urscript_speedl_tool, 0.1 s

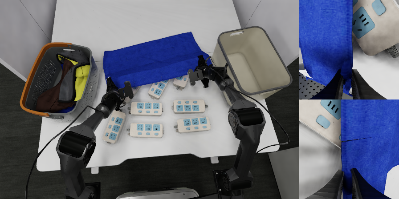R 240 925 532, -16 83 53, -23 -55 80, 11. L -198 923 412, -17 82 54, 21 57 -80, 11. Camera 1004, -2 93 37, 100 2 0

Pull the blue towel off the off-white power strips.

speedl(in_tool([-0.001, -0.006, 0.003, 0.05, 0.04, -0.02]), a=5) # right
rq_move(255) # right
speedl(in_tool([0.001, 0.015, 0.005, -0.07, 0.00, -0.04]), a=5) # left
rq_move(255) # left
